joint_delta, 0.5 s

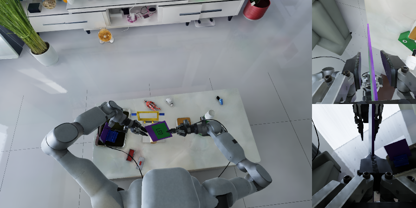R joints -48 33 -3 97 65 -18 -64, 369 -61 383, 1 100 -10, 87 -5 -49, 3. L joints -57 -53 124 -91 86 -1 -65, 369 77 372, -36 -75 -55, 86 -5 -50, 27. Camera 69 29 1474, 42 -2 -91, -7 -100 -1

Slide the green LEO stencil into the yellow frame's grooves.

R500500500500501500500497 L518486490484493506534499
